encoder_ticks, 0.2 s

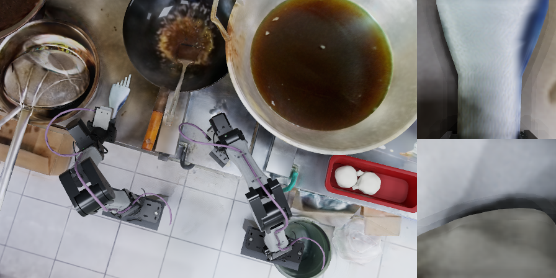R joints 41 119 81 -53 0 -19, 283 -14 25, -2 -1 -100, 87 -50 -1, 74. L joints 47 97 29 10 29 38, 278 435 14, 68 0 -73, 0 -100 0, 27. Camera 140 18 1384, 12 3 -99, 26 -96 0
2517,3406,2974,1443,2045,1830,74,2585,3147,2377,2165,2382,2480,27

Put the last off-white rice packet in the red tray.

2516,3376,3015,1378,2045,1829,72,2576,3042,2388,2043,2373,2475,19
